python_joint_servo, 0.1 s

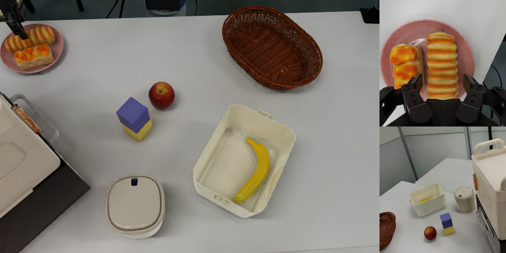R joints -242 -72 110 -127 -90 -354, 374 -409 88, 0 1 -100, -92 -38 0, 65. Camera 1063 111 862, -43 1 -90, -2 100 2
arm.servo_j([-4.216, -1.259, 1.919, -2.222, -1.568, -6.180])
arm.gripper.move(0.065)

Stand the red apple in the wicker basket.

arm.servo_j([-4.217, -1.263, 1.917, -2.219, -1.568, -6.180])
